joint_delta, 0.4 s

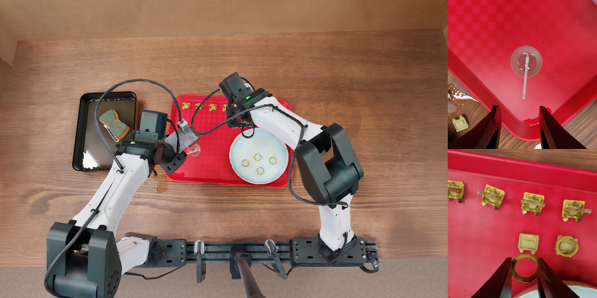R joints 33 121 87 -39 7 27, 399 -19 60, 30 4 -95, 7 -100 -3, 22. L joints -11 80 45 -37 9 38, 277 169 98, 29 -22 -93, -76 -65 -8, 35. Camera 15 30 928, 31 1 -95, -2 -100 -1

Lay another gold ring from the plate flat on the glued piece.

R499532500524509496490 L499500500500500500501
